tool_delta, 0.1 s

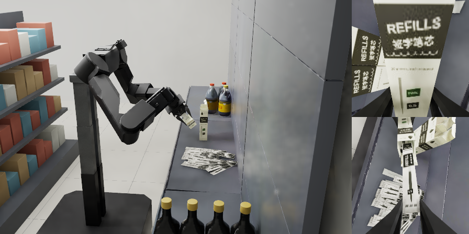R 32 605 1721, 48 72 51, 79 -60 11, 25. L 78 746 1964, 61 68 -39, -78 59 -20, 46. Camera 840, 0 34 94, 100 0 0

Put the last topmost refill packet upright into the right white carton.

R502497507500500501495 L500500500500500500495
